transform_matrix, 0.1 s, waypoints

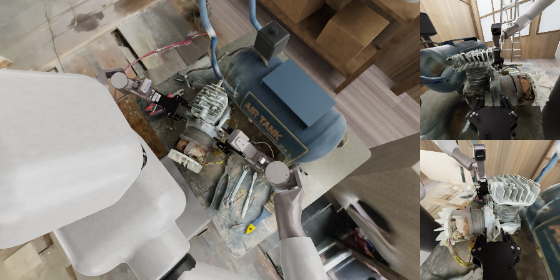R 302 4 139, -11 88 -46, 98 18 12, 37. L 259 146 140, 41 -90 -14, -91 -40 -15, 37. Camera 128 -148 896, 17 21 -96, 77 -63 0
right matrix: -0.186 0.977 -0.109 0.302 0.436 0.181 0.881 0.004 0.880 0.116 -0.460 0.139; gripper: 0.037
left matrix: -0.079 -0.907 0.415 0.259 -0.186 -0.395 -0.900 0.146 0.979 -0.148 -0.137 0.140; gripper: 0.037

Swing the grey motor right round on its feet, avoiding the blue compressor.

right matrix: -0.142 0.985 -0.094 0.289 0.413 0.145 0.899 -0.002 0.900 0.089 -0.427 0.139; gripper: 0.036
left matrix: -0.083 -0.925 0.372 0.271 -0.222 -0.346 -0.911 0.148 0.972 -0.158 -0.177 0.140; gripper: 0.036
